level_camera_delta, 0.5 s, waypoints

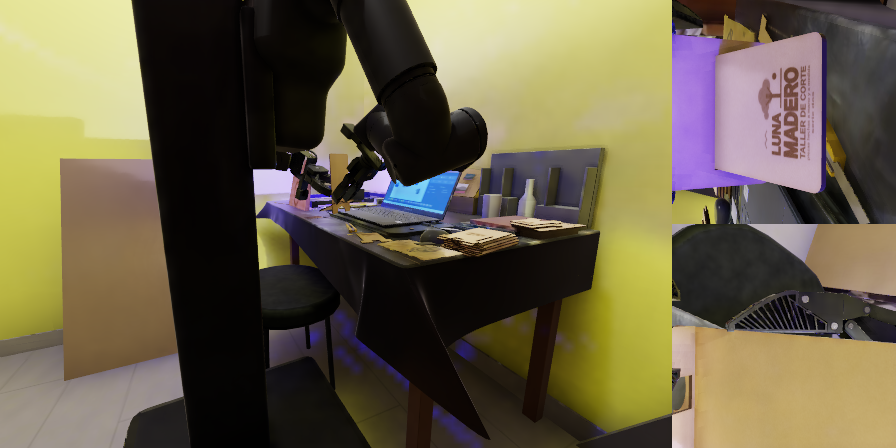R 19 91 877, -48 69 54, 69 -8 72, 41. L 16 79 927, 66 45 -60, 68 -1 74, 87. Camera 198, 0 20 98, 100 0 0

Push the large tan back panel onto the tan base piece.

R560457441499500499567 L459512571490462486460
